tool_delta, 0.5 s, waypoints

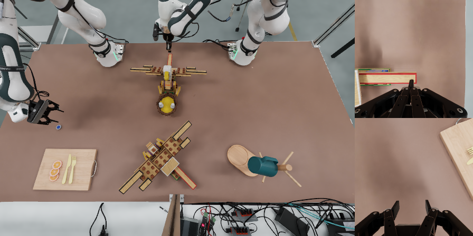R -731 807 308, 23 97 5, -36 13 -93, 64. L -71 833 834, 0 100 0, 6 0 100, 0. Camera 939, -2 94 34, 100 2 0

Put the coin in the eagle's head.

R419568524488478481499 L500500500500500500501
